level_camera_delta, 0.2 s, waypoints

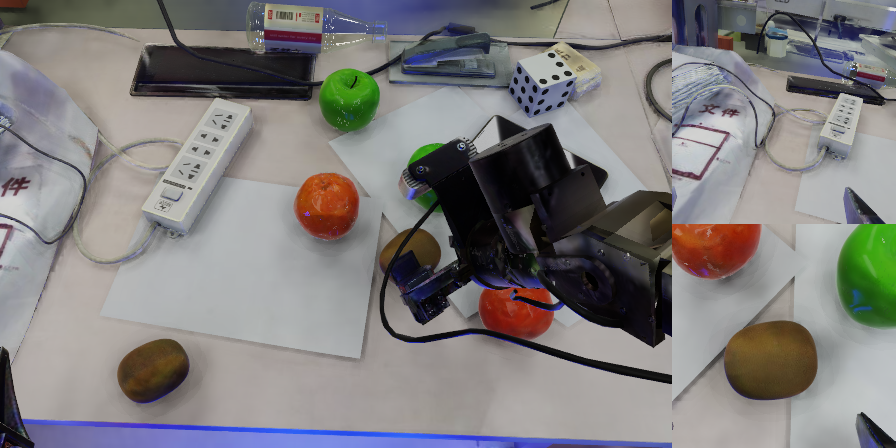R 108 508 274, -30 84 45, 83 0 56, 84. L -308 440 138, -5 12 99, 99 -10 6, 84. Camera 602, 0 85 52, 100 0 0

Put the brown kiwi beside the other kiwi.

R480560527493494495500
